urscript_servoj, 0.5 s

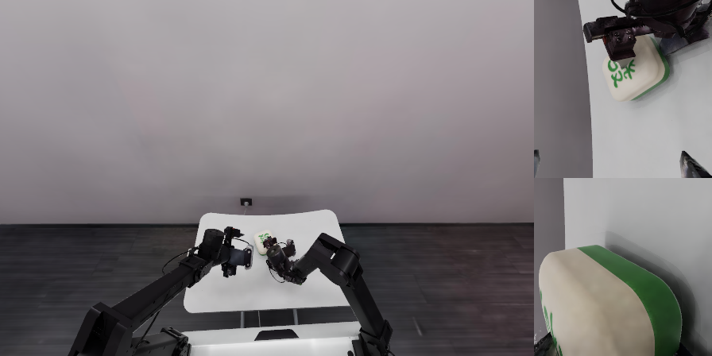R joints 47 129 52 42 24 105, 378 8 39, 78 28 -56, -53 -19 -83, 63. L joints -25 73 37 -4 13 79, 308 118 188, 54 -52 -67, -73 12 -68, 88. Camera -73 46 953, 70 -4 -72, -5 -100 1
servoj([0.8282, 2.2598, 0.9132, 0.7262, 0.4171, 1.8274]) # right
rq_move(71) # right
servoj([-0.4301, 1.2728, 0.6409, -0.0784, 0.2279, 1.3860]) # left
rq_move(0) # left

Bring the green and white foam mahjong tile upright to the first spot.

servoj([0.8245, 2.2600, 0.9146, 0.7069, 0.4024, 1.8261]) # right
rq_move(102) # right
